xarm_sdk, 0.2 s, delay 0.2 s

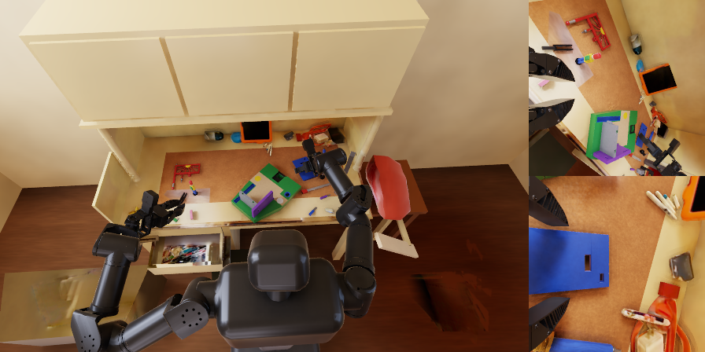R 699 -208 7, 48 16 -86, 31 -95 0, 94. L 409 372 201, 66 -49 -57, -60 -80 0, 25. Camera -165 36 1249, 55 -2 -83, -5 -100 -1
right.set_servo_cartesian([699.3, -208.3, 6.6, 179.8, -30.3, 18.4])
right.set_gripper_position(850)
left.set_servo_cartesian([409.4, 372.4, 200.9, 179.9, -55.3, -36.8])
left.set_gripper_position(224)

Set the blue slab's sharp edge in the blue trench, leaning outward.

right.set_servo_cartesian([699.6, -209.1, 2.5, 179.7, -30.1, 18.3])
right.set_gripper_position(849)
left.set_servo_cartesian([409.5, 372.5, 200.9, 179.9, -55.3, -36.8])
left.set_gripper_position(229)
